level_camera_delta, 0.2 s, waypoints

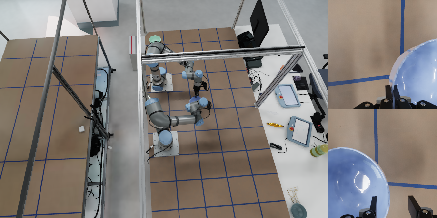R 320 1894 942, -3 97 25, 7 25 -97, 44. L 314 1906 1096, 0 97 -26, 8 -26 -96, 4. Camera 2051, -1 89 45, 100 1 0

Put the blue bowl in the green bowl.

R503445467501500499539 L506499514500497500497
